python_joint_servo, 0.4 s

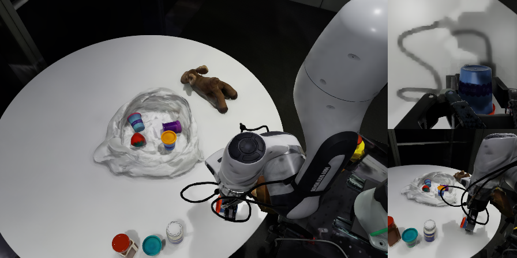R joints 17 22 3 -152 -21 175 18, 364 171 25, 0 0 -100, -38 92 0, 49. Camera 304 468 866, 28 -47 -84, -86 -51 0
arm.servo_j([0.300, 0.379, 0.056, -2.654, -0.363, 3.051, 0.314])
arm.gripper.move(0.049)

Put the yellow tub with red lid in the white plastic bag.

arm.servo_j([0.271, 0.349, 0.090, -2.654, -0.349, 3.014, 0.302])
arm.gripper.move(0.003)
